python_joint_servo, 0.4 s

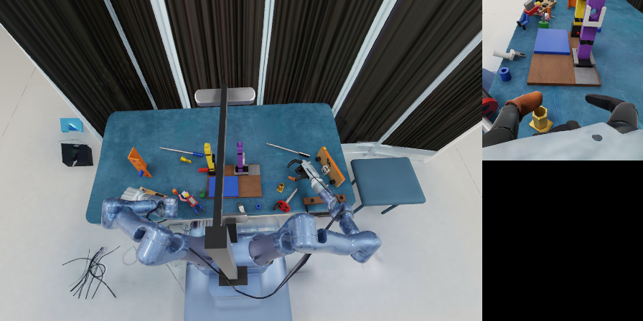R joints -7 -88 59 -79 19 -28 -90, 376 -285 134, 7 92 -39, 100 -4 8, 49, tips 1 96 119, -9 136 137, -13 79 74, -29 85 66, -47 88 59. L joints -33 -86 -26 -109 -13 112 39, 290 448 87, 24 -12 -96, 41 91 -1, 49, tips -1 96 121, 14 140 136, 23 76 91, 36 82 76, 55 87 71. Camera -157 -29 1265, 47 -2 -88, -5 -100 -1
right.servo_j([-0.120, -1.542, 1.029, -1.375, 0.334, -0.493, -1.569])
right.gripper.move(0.049)
right.move_thumb(0.001, 0.096, 0.119)
right.move_index(-0.009, 0.136, 0.137)
right.move_middle(-0.013, 0.079, 0.074)
right.move_ring(-0.029, 0.085, 0.066)
right.move_little(-0.047, 0.088, 0.059)
left.servo_j([-0.569, -1.501, -0.460, -1.905, -0.227, 1.956, 0.675])
left.gripper.move(0.049)
left.move_thumb(-0.001, 0.096, 0.121)
left.move_index(0.014, 0.140, 0.136)
left.move_middle(0.023, 0.076, 0.091)
left.move_ring(0.036, 0.082, 0.076)
left.move_little(0.055, 0.087, 0.071)

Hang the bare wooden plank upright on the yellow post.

right.servo_j([-0.120, -1.542, 1.029, -1.375, 0.334, -0.491, -1.570])
right.gripper.move(0.056)
right.move_thumb(0.002, 0.096, 0.119)
left.servo_j([-0.597, -1.529, -0.422, -1.847, -0.257, 1.942, 0.627])
left.gripper.move(0.057)
left.move_thumb(-0.001, 0.096, 0.120)
left.move_index(0.014, 0.139, 0.136)
